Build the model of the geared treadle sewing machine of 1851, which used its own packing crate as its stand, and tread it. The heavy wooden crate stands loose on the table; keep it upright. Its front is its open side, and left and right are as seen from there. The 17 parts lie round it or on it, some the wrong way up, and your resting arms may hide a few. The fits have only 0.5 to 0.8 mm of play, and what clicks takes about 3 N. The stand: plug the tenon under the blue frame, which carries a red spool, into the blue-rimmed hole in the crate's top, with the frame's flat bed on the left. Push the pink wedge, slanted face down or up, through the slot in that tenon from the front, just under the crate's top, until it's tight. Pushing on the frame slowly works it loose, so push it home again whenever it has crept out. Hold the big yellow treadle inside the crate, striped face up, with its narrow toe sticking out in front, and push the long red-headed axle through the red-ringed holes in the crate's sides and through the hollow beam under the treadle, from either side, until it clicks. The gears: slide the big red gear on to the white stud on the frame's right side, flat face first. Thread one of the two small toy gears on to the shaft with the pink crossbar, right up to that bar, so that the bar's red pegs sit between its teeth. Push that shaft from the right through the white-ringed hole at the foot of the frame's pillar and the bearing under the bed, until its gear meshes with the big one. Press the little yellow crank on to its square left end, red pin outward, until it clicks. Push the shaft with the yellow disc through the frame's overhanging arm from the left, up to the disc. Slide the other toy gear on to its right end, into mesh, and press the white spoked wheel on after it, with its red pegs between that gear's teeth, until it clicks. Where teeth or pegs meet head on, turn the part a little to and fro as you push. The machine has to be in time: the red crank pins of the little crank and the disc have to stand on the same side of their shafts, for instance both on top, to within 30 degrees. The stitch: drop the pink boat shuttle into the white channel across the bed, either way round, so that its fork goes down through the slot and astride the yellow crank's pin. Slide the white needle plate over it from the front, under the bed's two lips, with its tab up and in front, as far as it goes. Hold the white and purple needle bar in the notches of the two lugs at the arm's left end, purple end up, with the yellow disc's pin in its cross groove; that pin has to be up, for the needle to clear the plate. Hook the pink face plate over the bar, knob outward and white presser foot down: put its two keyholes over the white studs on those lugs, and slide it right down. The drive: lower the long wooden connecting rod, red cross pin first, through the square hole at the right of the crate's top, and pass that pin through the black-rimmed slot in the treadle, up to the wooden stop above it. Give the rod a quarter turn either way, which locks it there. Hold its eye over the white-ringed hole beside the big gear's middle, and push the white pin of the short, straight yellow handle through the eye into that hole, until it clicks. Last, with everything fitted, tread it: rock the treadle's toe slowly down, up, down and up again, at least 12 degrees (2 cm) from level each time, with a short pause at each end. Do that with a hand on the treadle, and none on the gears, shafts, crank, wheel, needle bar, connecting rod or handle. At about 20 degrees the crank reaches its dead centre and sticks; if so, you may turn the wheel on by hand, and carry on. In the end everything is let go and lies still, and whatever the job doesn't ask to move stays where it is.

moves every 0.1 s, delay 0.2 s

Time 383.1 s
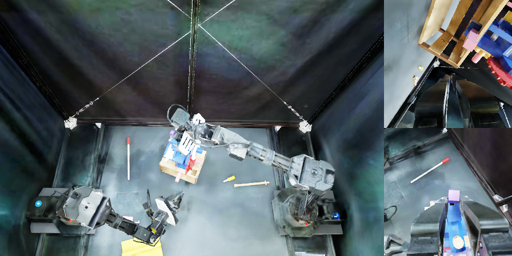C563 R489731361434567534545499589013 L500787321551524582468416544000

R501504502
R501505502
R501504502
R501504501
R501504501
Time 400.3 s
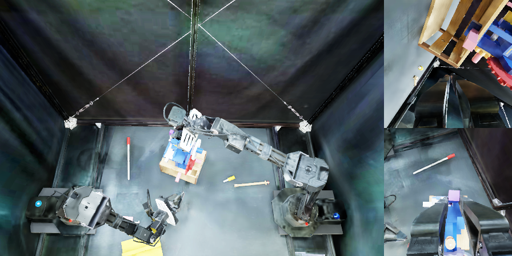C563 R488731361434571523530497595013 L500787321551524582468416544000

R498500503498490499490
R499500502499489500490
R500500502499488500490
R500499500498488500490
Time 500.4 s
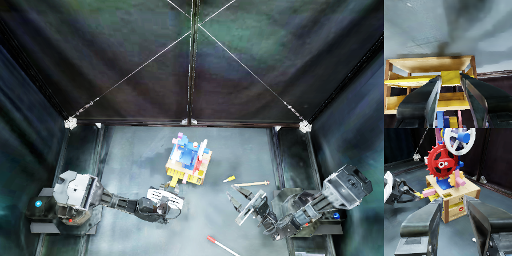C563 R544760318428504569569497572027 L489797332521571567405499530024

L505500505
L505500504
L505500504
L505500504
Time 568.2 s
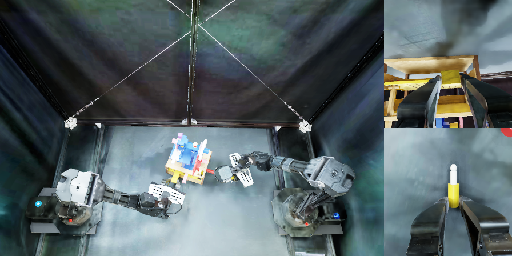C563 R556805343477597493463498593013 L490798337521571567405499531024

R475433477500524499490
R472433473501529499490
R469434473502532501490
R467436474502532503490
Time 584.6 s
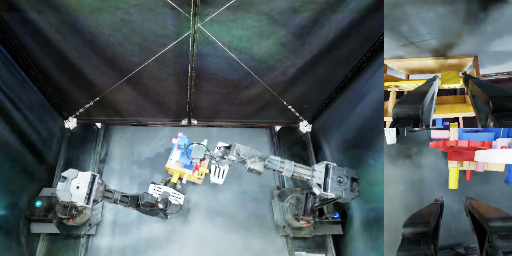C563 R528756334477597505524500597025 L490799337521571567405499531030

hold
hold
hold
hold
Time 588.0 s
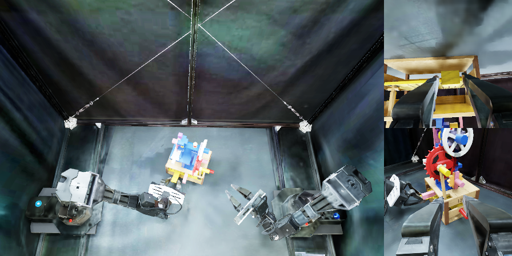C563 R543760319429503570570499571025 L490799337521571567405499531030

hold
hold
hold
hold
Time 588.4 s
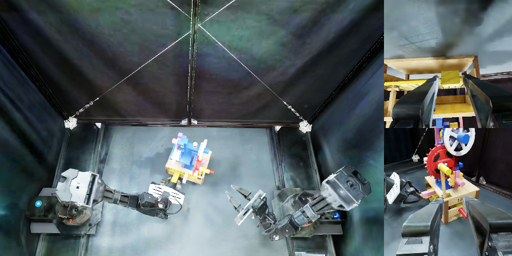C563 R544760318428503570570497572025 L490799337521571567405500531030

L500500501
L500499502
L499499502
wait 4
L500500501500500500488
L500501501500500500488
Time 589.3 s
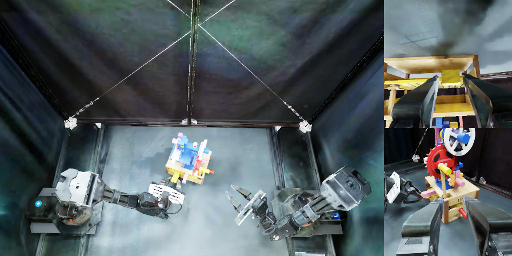C563 R544760318428503570570497572025 L490798337522571567405500531030

L500501500500500500494
L500501500500500500495
L500501500500500500495
L500501500500500500495
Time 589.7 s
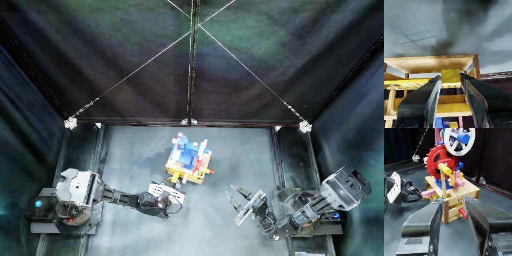C563 R544760318428503570570497572025 L490798337522571567405500531024

L499507500500500501505
L498512499
L498512499
L499513499
L498514499
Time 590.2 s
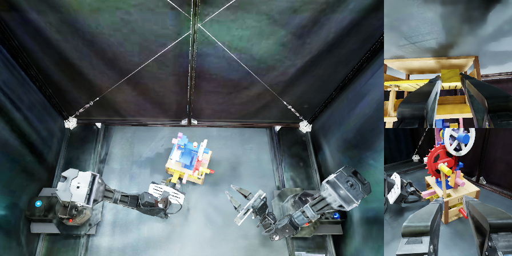C563 R544760318428503570570497572025 L490799337522571567405500531024

L498514500
L498513500
L498512500
L498509500
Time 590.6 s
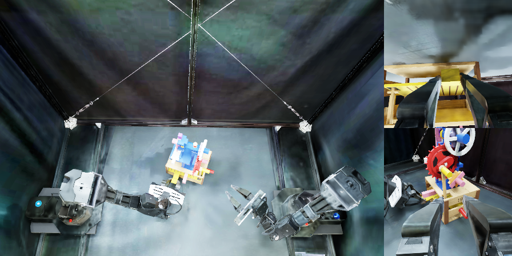C563 R544760318428503570570497572025 L490802337522571567405500532024

L498507500
L498506500
L498506500
L499503499
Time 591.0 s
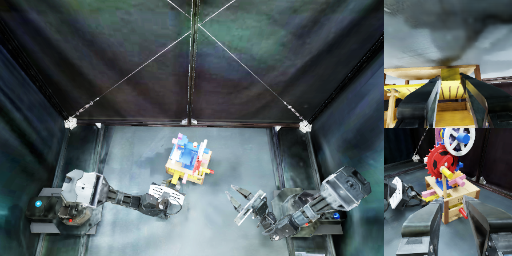C563 R544760318428503570570497572025 L490803338522571567405500532024

L500498499499500500500
L501498499
L500498499
L500498499
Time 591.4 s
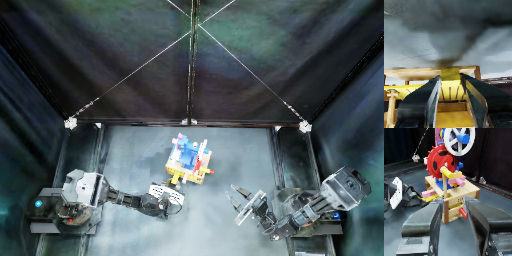C563 R544760318428503570570497572025 L490803338522571567405500532024

L500498499
L500498499
L500498499
hold
L501498499
L501498499
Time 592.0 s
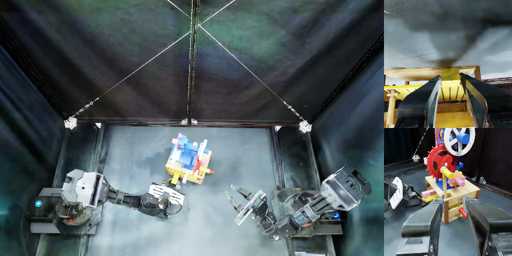C563 R544760318428503570570497572025 L490803338522572566405500532024

L501498499
L500494500
L499489500
L502484500501499498500
L506482499
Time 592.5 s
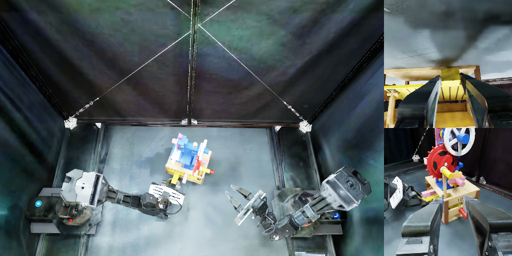C563 R544760318428503570570497572025 L490803337522572566405500532024

L506482500
L506483501501499497500
L505482501501499497500
L505481502501499497500
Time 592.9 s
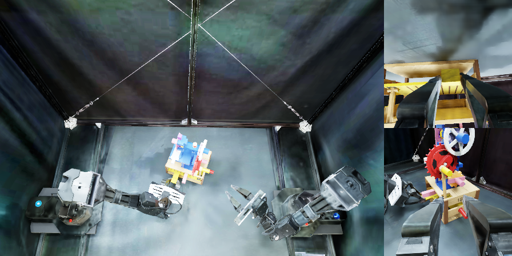C563 R544760318428503570570497572025 L490800337521572566405499531024

L505481503501500497500
L506481503501499496500
L506481503501500497500
L506482504501499497500
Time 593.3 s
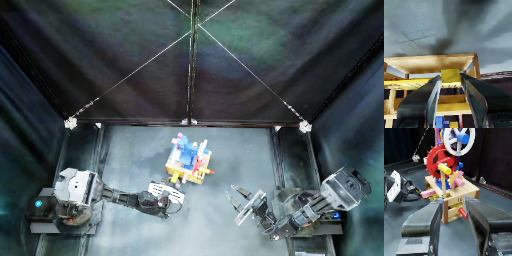C563 R544760318428503570570497572025 L490797337521572566405499531024

L506481504501499497500
L506482504501500497500
L506482504501500497500
L506481505501499497500
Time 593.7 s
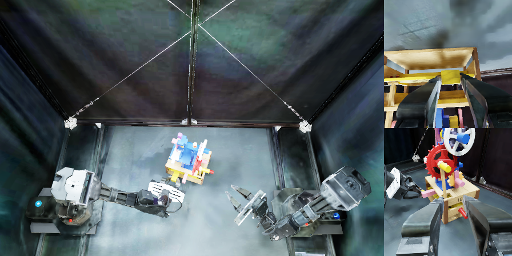C563 R544760318428503570570497572025 L490794338521572566405499531024

L506481505501499497500
L506481506501499497500
L506482506501499497500
L506482506501499497500
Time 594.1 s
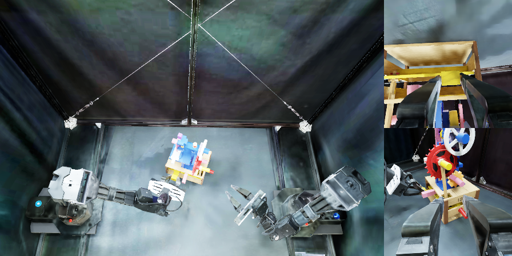C563 R544760318428503570570497572025 L490792339521573566405499531024

L506484505501499497500
L506487504501500497500
L505488504501500497500
L506489503501500497500
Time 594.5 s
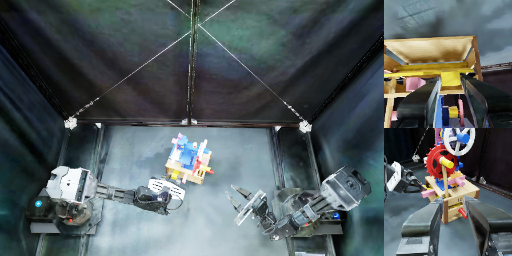C563 R544760318428503570570497572025 L490790339521573565405499531024

L504492503501499497500
L503495503501500498500
L502498503
L501500502501500499500
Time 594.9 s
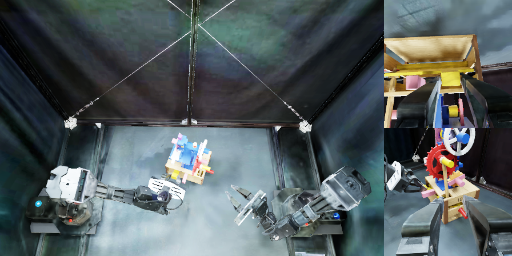C563 R544760318428503570570497572025 L490789340521573565405499531024

L500500502
L500501502
hold
hold
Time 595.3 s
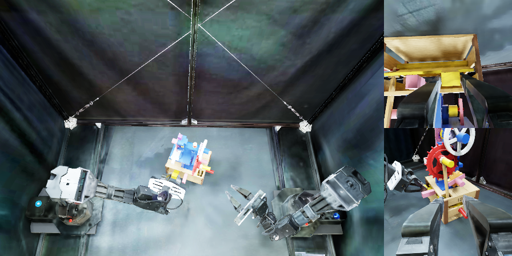C563 R544760318428503570570497572025 L490789340521572565405500531024

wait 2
L500500502
L500500502
hold
L498509496500501501500
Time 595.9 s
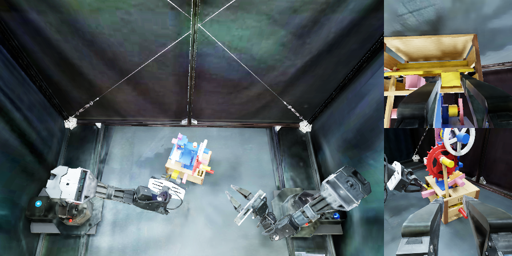C563 R544760318428503570570497572025 L490789340522572566405500531024

L495517491500502502500
L495520491500501503500
L495519491499501503500
L496517492
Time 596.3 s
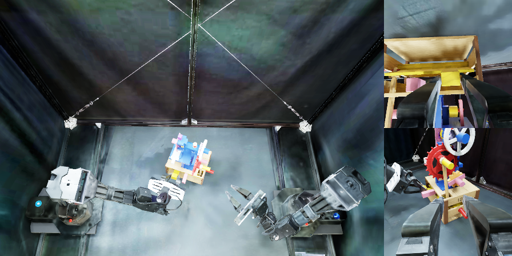C563 R544760318428503570570497572025 L490791339523571566405500532024

L496516492
L495517493
L496517493
L496517493
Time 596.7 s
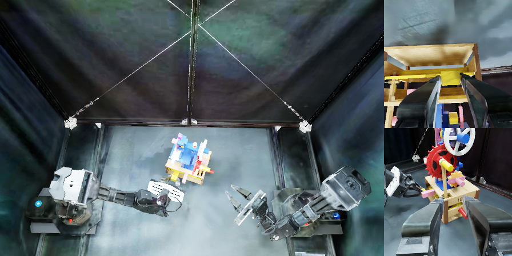C563 R544760318428503570570497572025 L490794338523571567405500532024

L496516493
L496517493
L495517493
L495517494
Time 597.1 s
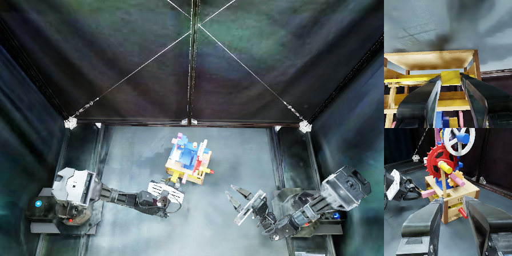C563 R544760318428503570570497572025 L490796338523571566405500532024

L496517493
L495517493499500503500
L495516494
L494517497
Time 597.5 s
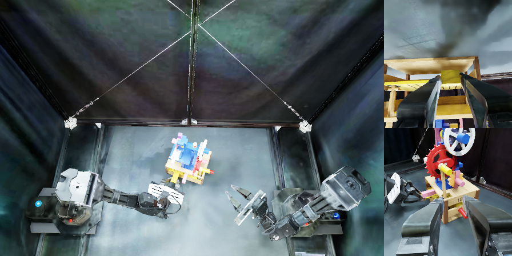C563 R544760318428503570570497572025 L490799337523571566405500532024

L493517500499499502500
L493517500498498502500
L493517500498498503500
L493514500499498503500
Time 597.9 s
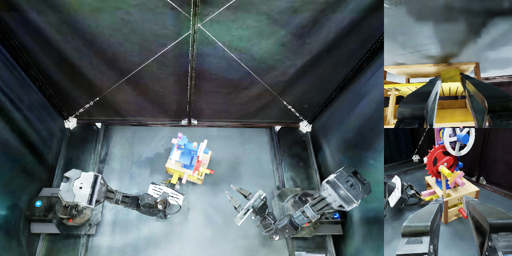C563 R544760318428503570570497572025 L490802337523571567405500533024

L493511499499498503500
L493509499499498502500
L493508499498498502500
L497503499499498501500
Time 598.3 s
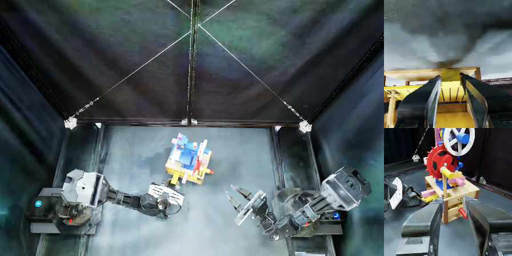C563 R544760318428503570570497572025 L490804338523571566405500533024

L500497499500499500500
L500497500
L500498499
L500498499
L500498499
L500498499
L500498499
hold
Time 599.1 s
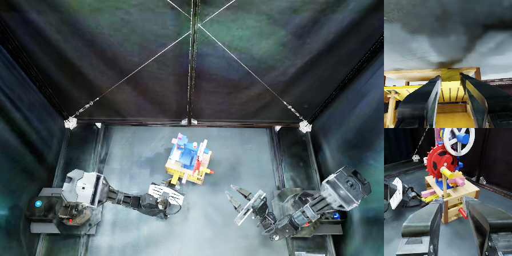C563 R544760318428503570570497572025 L490804338523571566405500532024

hold
hold
hold
L500494500
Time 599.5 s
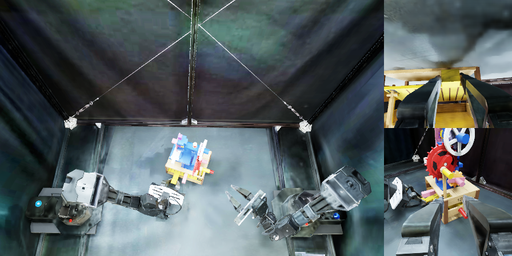C563 R544760318428503570570497572025 L490804338522571567405500532024

L499489500
L502485499500500499500
L506483499500499497500
L506484500
L506484500
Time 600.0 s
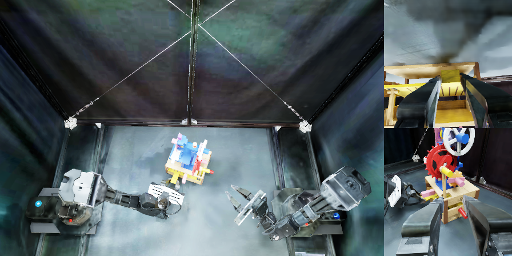C563 R544760318428503570570497572025 L489801337522572566405499532024

L506483501
L505484502
L505484502
L505484502
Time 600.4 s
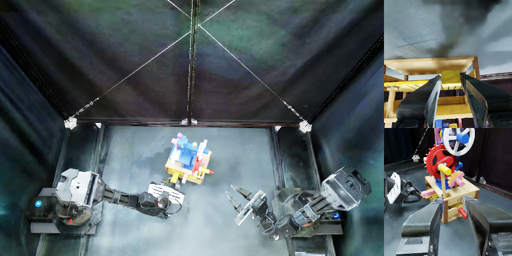C563 R544760318428503570570497572025 L489799337521572566405499531024

L506484503
L505484503
L506484504
L505485504
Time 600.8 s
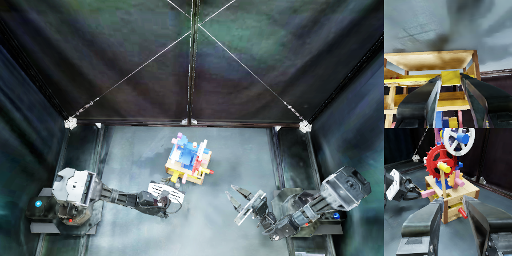C563 R544760318428503570570497572025 L490795337521572566405499531024

L505485504
L506483505
L505484505
L506484505
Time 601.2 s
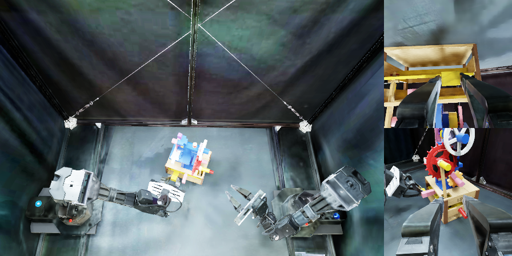C563 R544760318428503570570497572025 L490793338521572566405500531024

L505485505
L506484506
L506486505
L505489504
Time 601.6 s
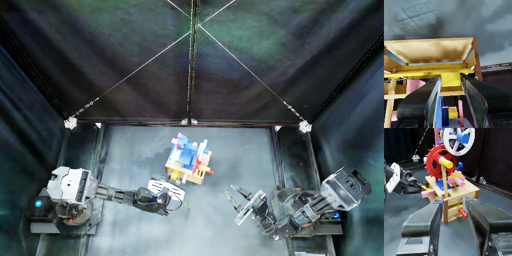C563 R544760318428503570570497572025 L490790339521572566405499531024

L505491503
L505492503
L504495503500500498500
L503497502
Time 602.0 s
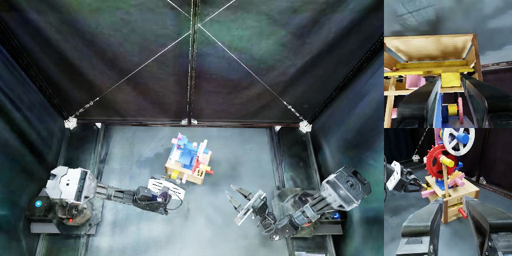C563 R544760318428503570570497572025 L490789339521572566405500531024

L501501502500501499500
L500503502
L500502502
L500502502
L500502502
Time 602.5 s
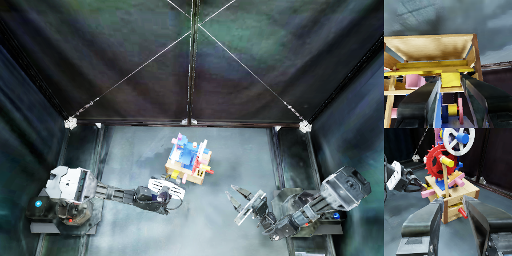C563 R544760318428503570570497572025 L490789340522572566405500531024

L500502502
L500502502
L500502502
L500501502
L500502502
L500502502
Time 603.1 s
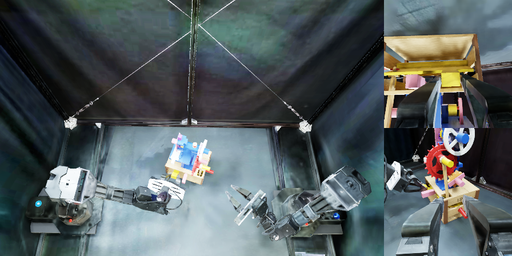C563 R544760318428503570570497572025 L490789340522572566405501531024

L500501502
L497505500499500501514
L494507499498500502508
L495495487499501501500
L498482474
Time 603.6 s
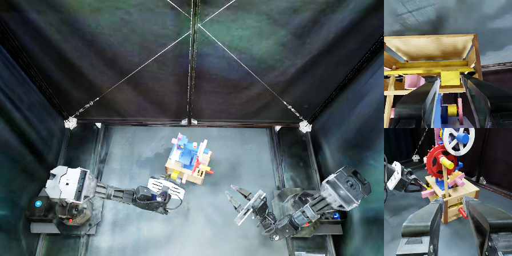C563 R544760318428503570570497572025 L490789340522572566405501531031

L495474471
L494472473501502500500
L498481483
L502491490
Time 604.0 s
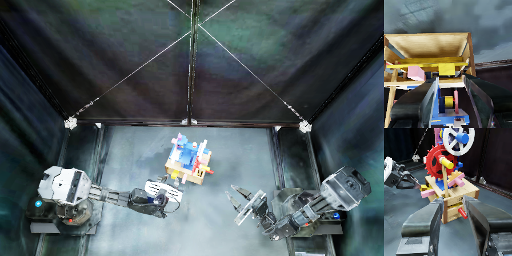C563 R544760318428503570570497572025 L487784335521572566405501530032

L504497493
L505498493
L505498493
L505499493
